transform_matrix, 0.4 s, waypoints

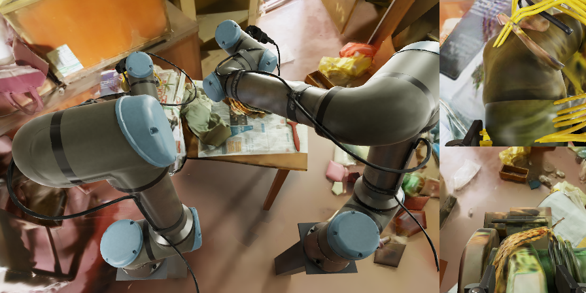R 641 -112 191, 41 -41 -82, -71 -71 0, 64. L 566 346 138, 40 28 -87, 58 -81 0, 88. Camera -124 36 931, 49 0 -87, -3 -100 -2
right matrix: 0.581 -0.706 0.406 0.641 -0.577 -0.709 -0.406 -0.112 0.575 0.002 -0.818 0.191; gripper: 0.064
left matrix: 0.707 0.581 0.404 0.566 0.507 -0.814 0.284 0.346 0.494 0.004 -0.870 0.138; gripper: 0.088

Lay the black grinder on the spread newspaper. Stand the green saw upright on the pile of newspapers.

right matrix: 0.582 -0.699 0.415 0.642 -0.571 -0.715 -0.404 -0.114 0.579 -0.002 -0.816 0.187
left matrix: 0.711 0.575 0.405 0.568 0.497 -0.818 0.288 0.347 0.497 -0.003 -0.868 0.136
